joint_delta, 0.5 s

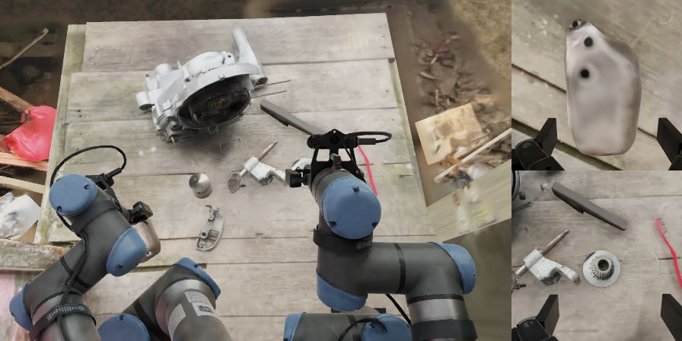R joints 89 -127 139 -133 -91 -2, 348 -138 245, 51 -3 -86, 0 -100 3, 87. L joints -47 -60 -150 -60 90 11, 253 320 72, -1 0 -100, 53 -85 0, 88. Camera 72 1 979, 35 0 -94, 0 -100 0

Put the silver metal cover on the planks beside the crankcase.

L504429447623499504500
